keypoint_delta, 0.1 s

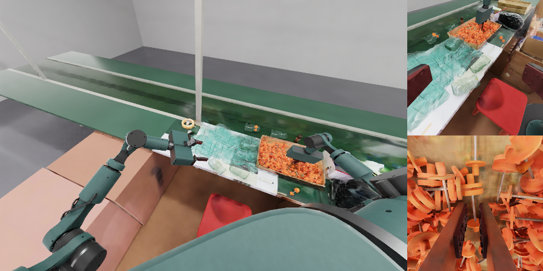R 596 732 478, 5 99 16, 94 1 -34, 10. L 10 496 377, 86 47 22, 25 -1 -97, 86. Base. Head -21 47. Camera 769, 2 73 69, 100 -3 0

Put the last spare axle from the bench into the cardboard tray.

R500500500494500502506500498 L500500500500500500500500500 B500500500 E501499
